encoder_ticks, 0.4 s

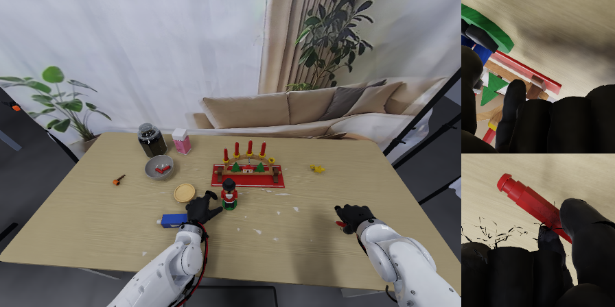R joints -125 -58 106 -112 -75 -4 26, 331 -420 58, 8 20 -98, -91 41 1, 13, tips 15 -138 198, 21 -149 187, -4 -128 129, 4 -129 100, 23 -132 101. L joints 95 -71 -50 -84 36 16 33, 425 48 37, 38 -82 -42, 91 42 0, 33, tips -18 138 197, -6 174 189, -21 138 96, -6 135 87, 10 128 81. Camera 90 -17 708, 67 1 -74, 1 -100 -1
628,1391,3255,771,1192,2006,2340,13,15,-138,198,21,-149,187,-4,-128,129,4,-129,100,23,-132,101,3127,1245,1478,1092,2461,2232,2419,33,-18,138,197,-6,174,189,-21,138,96,-6,135,87,10,128,81

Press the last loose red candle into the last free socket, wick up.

685,1351,3260,775,1283,1995,2318,0,15,-138,198,21,-149,187,-4,-128,129,4,-129,100,23,-132,101,3127,1245,1478,1092,2461,2232,2419,31,-18,138,197,-6,174,189,-21,138,96,-6,135,87,10,128,81
